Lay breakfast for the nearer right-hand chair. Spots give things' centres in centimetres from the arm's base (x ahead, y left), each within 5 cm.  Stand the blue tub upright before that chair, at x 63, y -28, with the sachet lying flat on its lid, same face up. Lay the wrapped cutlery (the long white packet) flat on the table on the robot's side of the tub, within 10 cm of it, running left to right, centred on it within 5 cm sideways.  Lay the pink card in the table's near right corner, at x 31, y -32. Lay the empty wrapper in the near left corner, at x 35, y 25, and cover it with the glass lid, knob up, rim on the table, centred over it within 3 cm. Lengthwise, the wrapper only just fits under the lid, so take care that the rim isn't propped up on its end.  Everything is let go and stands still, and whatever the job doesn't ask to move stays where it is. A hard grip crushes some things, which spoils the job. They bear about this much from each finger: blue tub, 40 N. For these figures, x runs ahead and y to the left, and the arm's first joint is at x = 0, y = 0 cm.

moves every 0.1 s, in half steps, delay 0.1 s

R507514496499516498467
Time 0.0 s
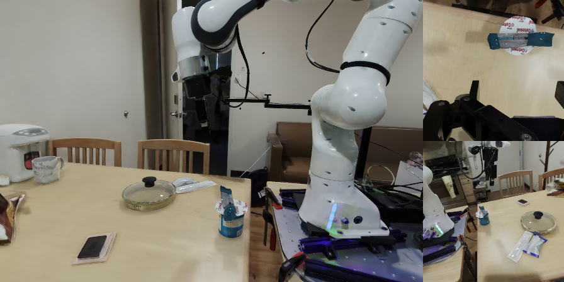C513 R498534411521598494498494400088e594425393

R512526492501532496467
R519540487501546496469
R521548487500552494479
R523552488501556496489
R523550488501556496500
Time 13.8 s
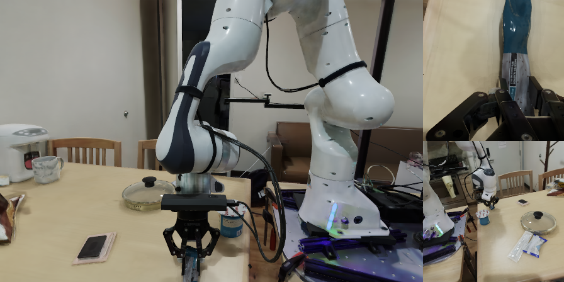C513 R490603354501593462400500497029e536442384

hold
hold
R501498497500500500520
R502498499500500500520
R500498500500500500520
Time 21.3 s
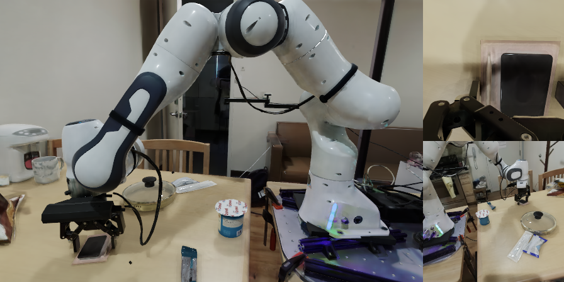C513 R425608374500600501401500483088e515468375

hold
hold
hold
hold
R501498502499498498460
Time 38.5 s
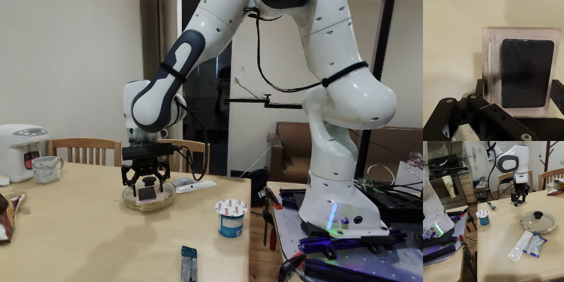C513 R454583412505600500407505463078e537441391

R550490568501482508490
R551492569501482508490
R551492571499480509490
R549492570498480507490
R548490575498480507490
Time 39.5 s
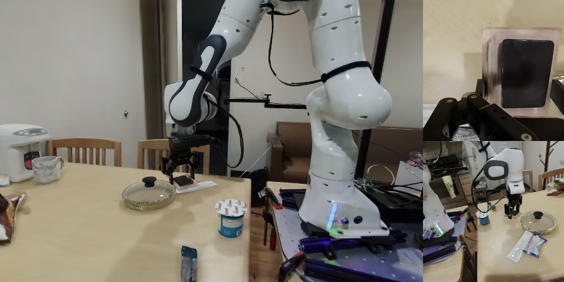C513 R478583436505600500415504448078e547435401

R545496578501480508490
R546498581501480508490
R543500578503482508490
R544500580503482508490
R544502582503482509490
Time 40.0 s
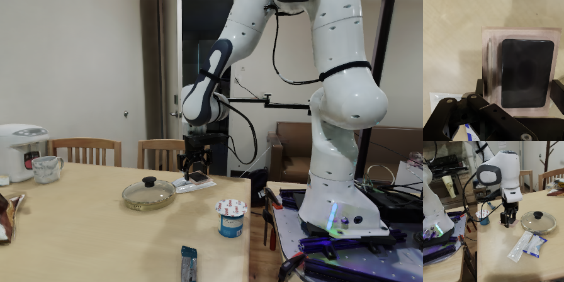C513 R490585448505600499419504441078e551434405

R541502579503482509490
R544502582501482508490
R545502584501482508490
R540502581501484508490
R543504585503484509490
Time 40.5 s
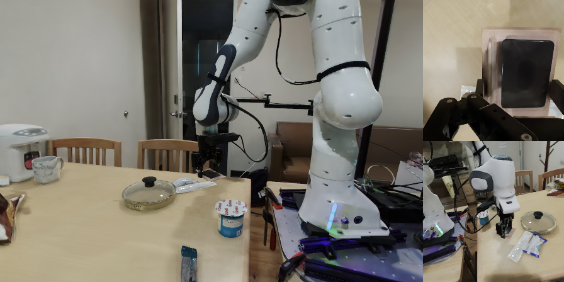C513 R501586460505600499425503434078e553433409

R544508587503484509490
R543510585503484508490
R544512588504484507490
R546514594504482507490
R544516593504484507490
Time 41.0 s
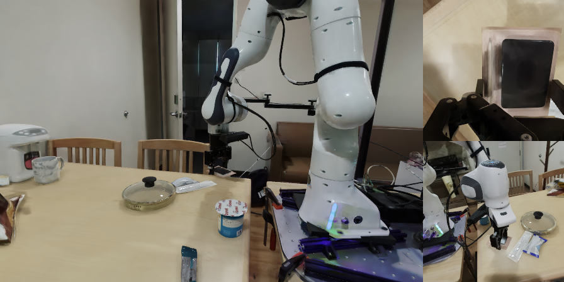C513 R512587472503600498431501428078e555434414

R544528593504484505490
R540538594506484504490
R532544588506484504490
R512556574506488504490
R496562556506492504490
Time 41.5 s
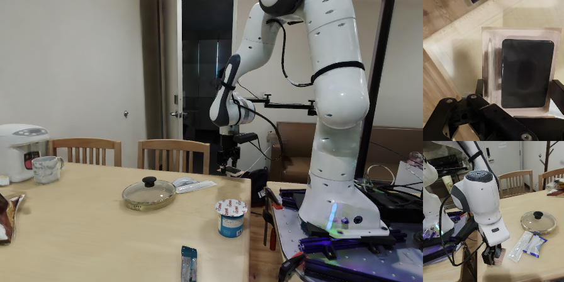C513 R524591482502600498436500423078e554436420

R484562546505494503490
R480558541505496503490
R479550539506496504490
R482542540506496504490
R484534539506496504490
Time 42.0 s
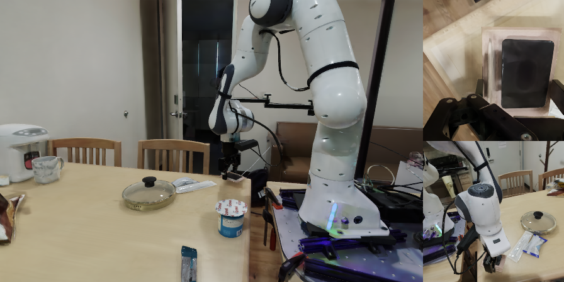C513 R524600483503600498437500422078e549440425

R484530539506496504490
R483528537506498504490
R482530535504498505490
R482532535504498505490
R482526535506496506490
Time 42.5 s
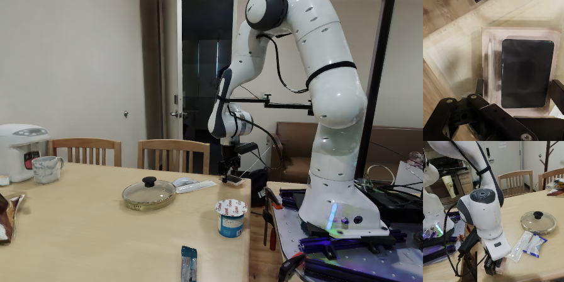C513 R524603483503600498437500422078e548443427

R483522537506496506490
R484518535506496504490
R484514533504498505490
R484512533504498505490
R484512533504498505490
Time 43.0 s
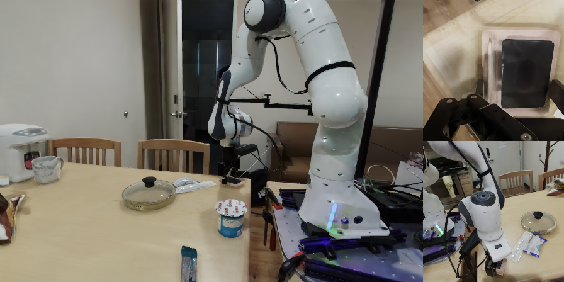C513 R523604484502600498437500422078e547444429

R487512530504498505490
R492512520
R497508509
R499504503
hold
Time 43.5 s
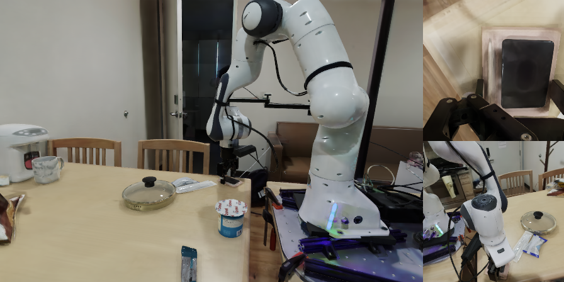C513 R522606488500600500438500421078e546446431

R499496496
R499494496
R499494496
R499494496
R501494496
R501494497
R501494497
R501494497
R501494497
R501496496
R503498495
R503498495
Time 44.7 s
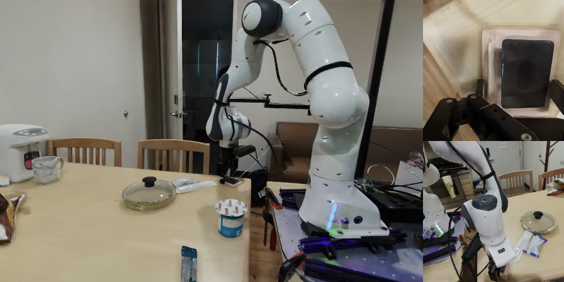C513 R521606489500600500438500421078e546446431

R504500494
R503500495
R503500497
R501500497
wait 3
R498498501500500500514
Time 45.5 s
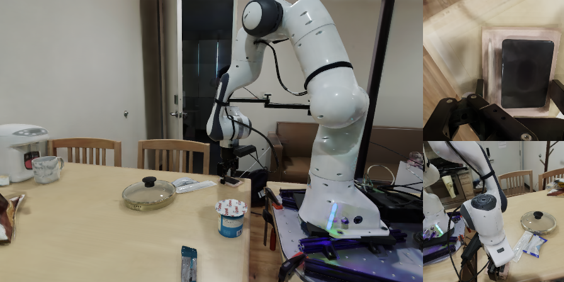C513 R522605488500600500438500421078e546446431

R498498501500500500511
R498498501499500498511
R500500500499500498505
hold
hold
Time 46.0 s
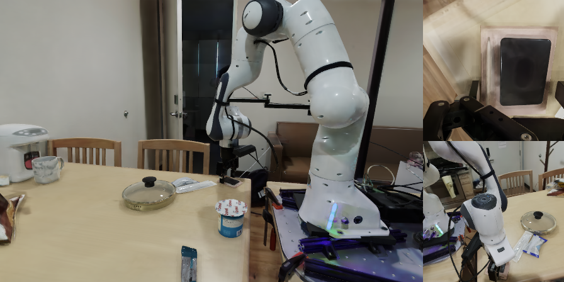C513 R521605488500600500438500421088e546446431

R504500501
R504500501
hold
hold
hold
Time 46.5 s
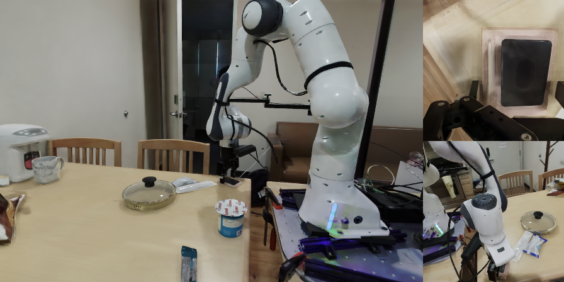C513 R522605488501600500438500421088e546446430

hold
hold
hold
R491468499
R481436494
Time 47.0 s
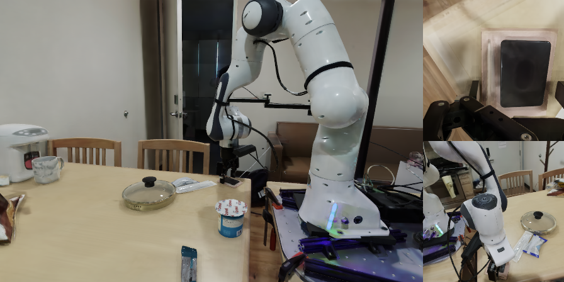C513 R522605488501600500438500421088e546444429

R460424482
R440420467
R430436456
R430454450
R430468450501500502493
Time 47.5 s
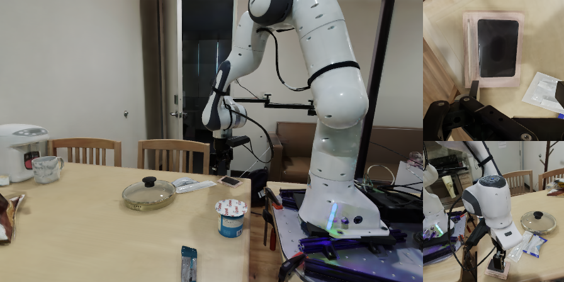C513 R511593483501600500438500421088e548439421

R431474451500500500493
R435480458500500500495
R430478460
R425476464
R426478468
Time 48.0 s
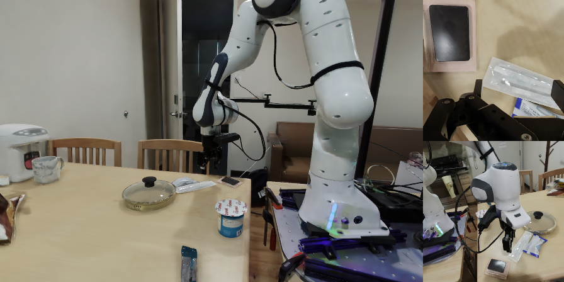C513 R498589474501600499438500421081e548438415

R422476467
R419478466
R422480469
R419480466
R416480463
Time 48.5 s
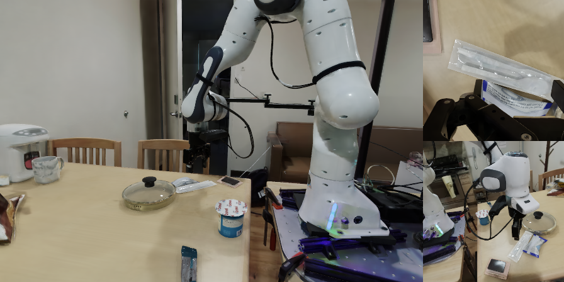C513 R485584466501600500438500421081e546437411

R419482466
R416484463
R413486462
R416490465
R411494462
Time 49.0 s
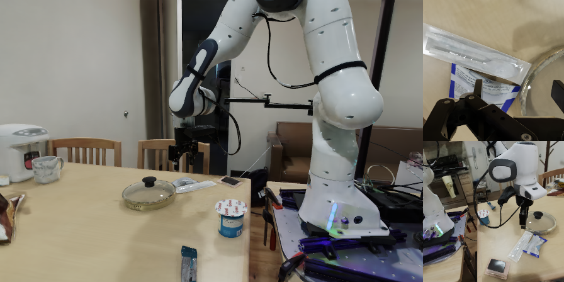C513 R471578459500600500438500422081e544438408

R409496463
R413500466
R408500464
R410502465
R415504467
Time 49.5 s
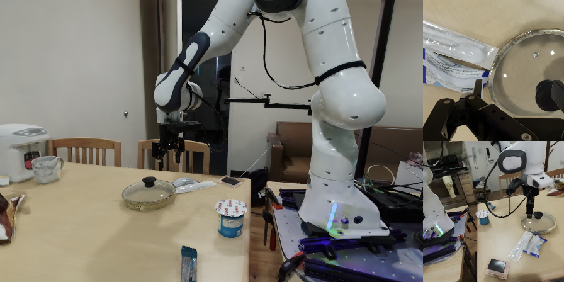C513 R458574451500600500438500422081e541439405

R433510476
R441518482
R448524484
R453526484
R455526486
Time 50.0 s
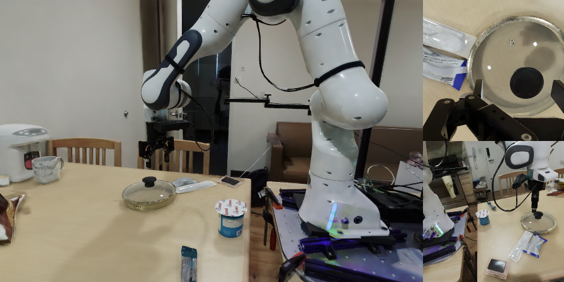C513 R449573447500600500438500422081e537441404

R459526486
R462524487
R464524487
R466522486
R466522486
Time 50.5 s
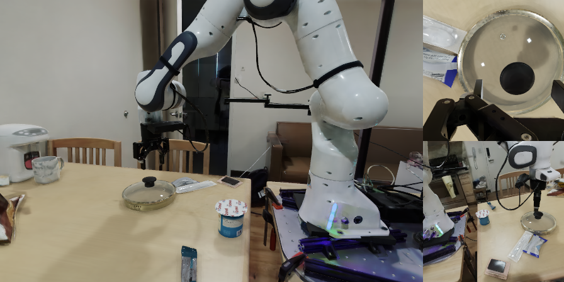C513 R445574445501600500438501422081e535443403

R471522489
R476522491
R480522492
R483522493
R485520494
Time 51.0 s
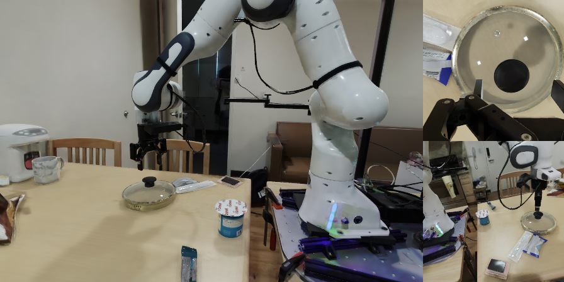C513 R443575444501600500438501421081e533445403

R489514497
R494506500
hold
R501496502
R502496499
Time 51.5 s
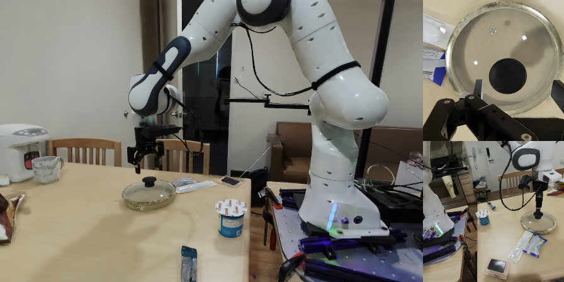C513 R441577444501600500438501421081e531447404

R503496497
R503496495
R503496495
R503496497
R503496497
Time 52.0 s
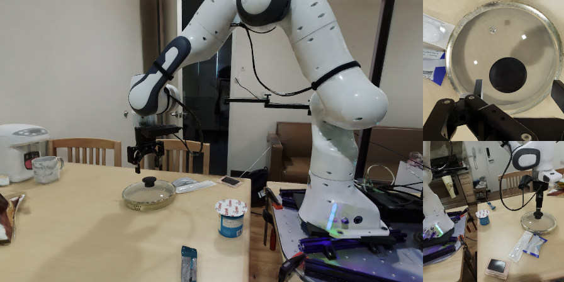C513 R441577444501600500438500422081e531447404

R504496499
R504496499
R504496499
R504496499
R506498498
R506500498
R506502498
R506502498
R504502499
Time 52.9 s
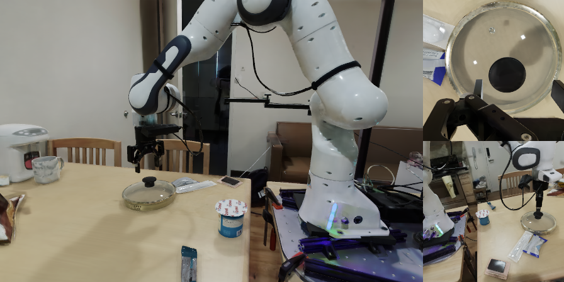C513 R441576444501600500438500422081e531446404

hold
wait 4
R497522505
R497540509
R496542512
R491550516
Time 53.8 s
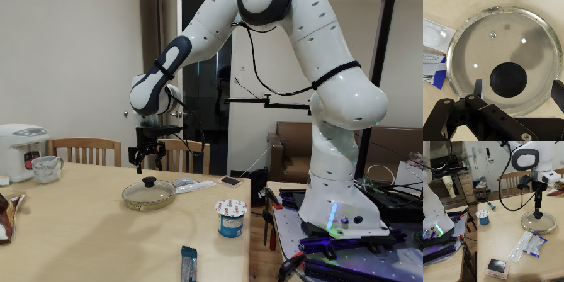C513 R443578443502600499438500421081e531447404

R488554515
R485552513
R485548511
R483542512
R483538512
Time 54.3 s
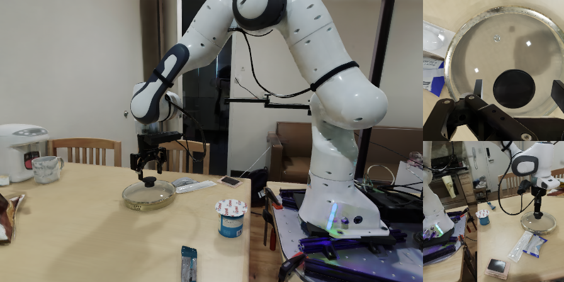C513 R444585444502600499438501421081e528449405

R483536512
R481536513
R481534513
R481530513
R480524511
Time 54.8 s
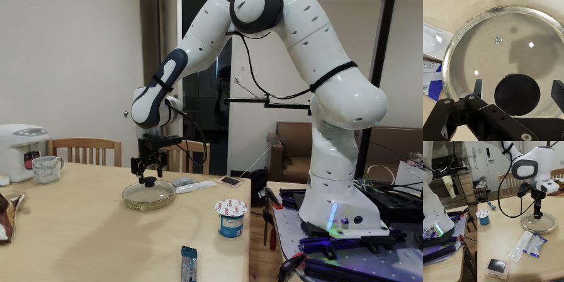C513 R444588444502600499438501421081e527450405

R480520511
R479516511
R479516511
R479516511
R482516510
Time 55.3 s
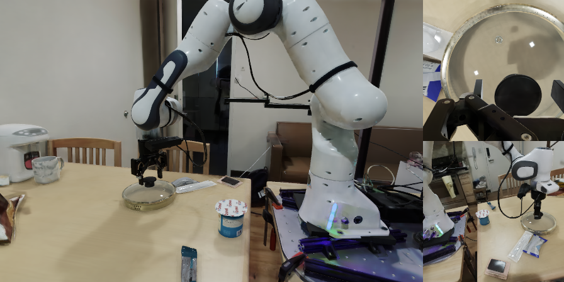C513 R443589444501600499438500421081e526451405

R486512509
R491508505
R494502502
hold
R499496498
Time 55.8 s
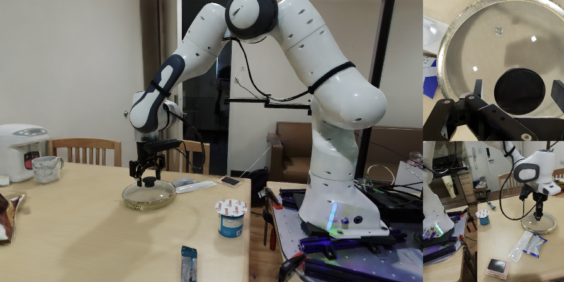C513 R441591446501600500438500421081e525453406

R503496497
R504496499
R506498498
R506498498
R506498498
R506498498
R506498498
R506498498
R506498498
R506498498
R506498498
R504498499
R504496499
R504496499
R502496499
R502496499503500501460
R502496499503500501460
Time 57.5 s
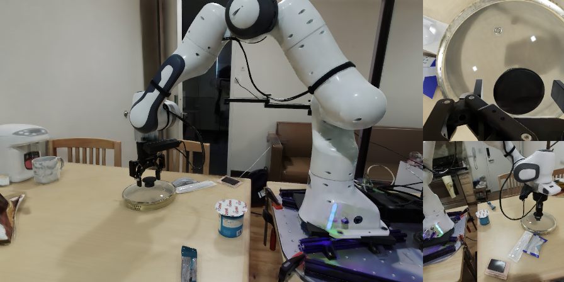C513 R441591446501600500438500421079e525453406

R502496499503500501460
R500498500503500501460
R498500501503500501460
R496502501503500501460
R496502501503500501460
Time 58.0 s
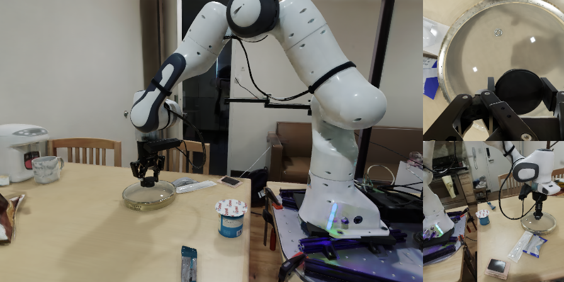C513 R442590445501600500438500421055e525452406

R496500501502500499460
hold
hold
R497500503
R497500505
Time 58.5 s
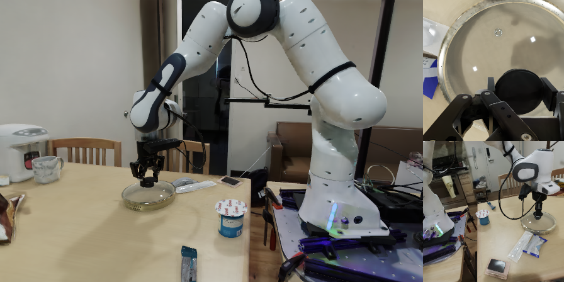C513 R442590445500600500439500421055e525452406

R497502505
R497502505
R497502505
R497502505
R497502505
R497502505
R499502503
hold
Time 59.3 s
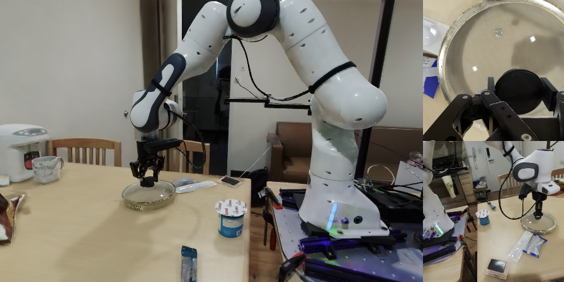C513 R442590445501600501438501421055e525452405

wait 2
R498474501
R500444500
R508418480
R520396458
R534408432
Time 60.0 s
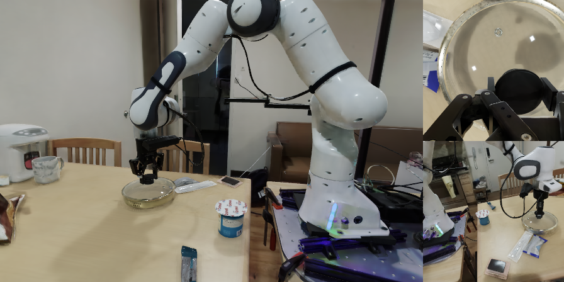C513 R441585446501600502438502422055e527450404

R550428411
R566452402
R574470401
R574476401
R571476402
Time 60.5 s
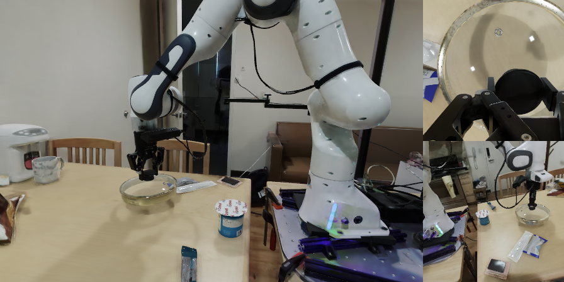C513 R447579431504600501438503422055e534443399

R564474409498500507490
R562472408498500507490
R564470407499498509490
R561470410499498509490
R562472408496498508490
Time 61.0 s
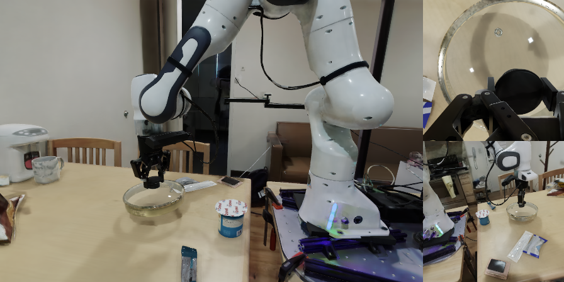C513 R455578416503600502438504422053e541438395

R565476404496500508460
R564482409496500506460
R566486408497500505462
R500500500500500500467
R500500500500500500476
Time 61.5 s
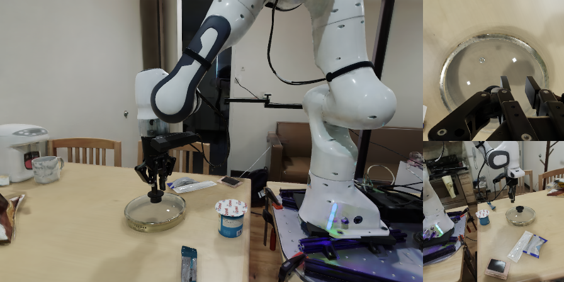C513 R462576402503600502438503422016e547434392

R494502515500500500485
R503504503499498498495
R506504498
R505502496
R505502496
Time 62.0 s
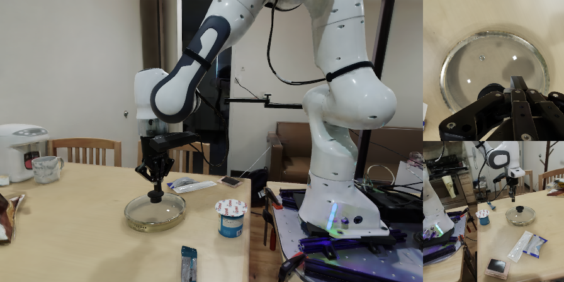C513 R460576404503600502437503422001e547434392

R507502496
R499502511497498499540
R494504525496498501540
R487506536496496501540
R484506539494496502540
R482506534494496502540
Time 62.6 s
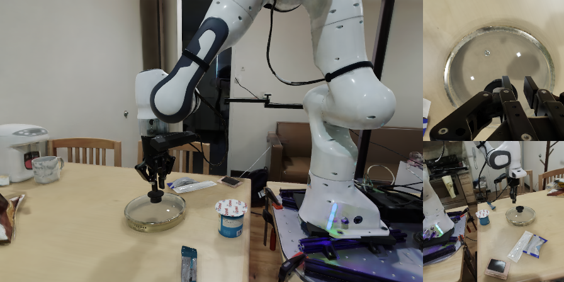C513 R459576409503600503438504422030e546435393

R485506518494498502540
R487506511494498502540
R487504506494498502533
R488504508494496502524
R487504511494496502515
